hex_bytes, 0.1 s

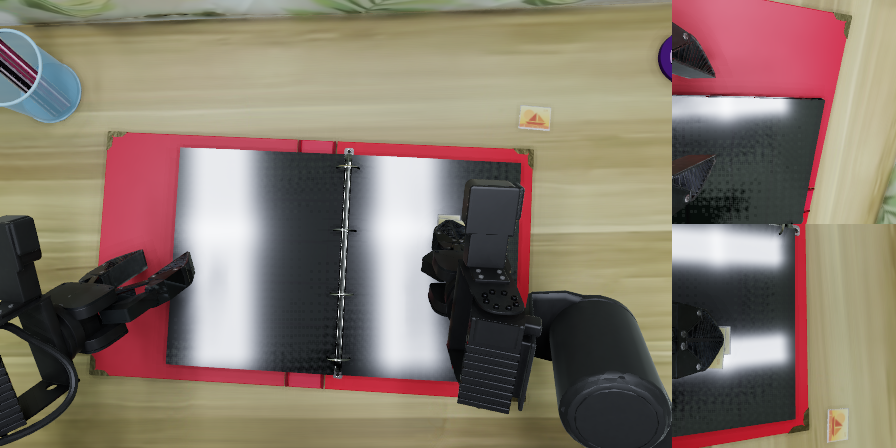R 118 690 28, 0 90 43, 100 3 -6, 0. L -238 666 -7, 36 83 42, 93 -38 -4, 70. Camera 720, -4 100 6, 100 4 0

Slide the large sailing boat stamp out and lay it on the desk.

80D8007E8800800800FFF800800800800800800595
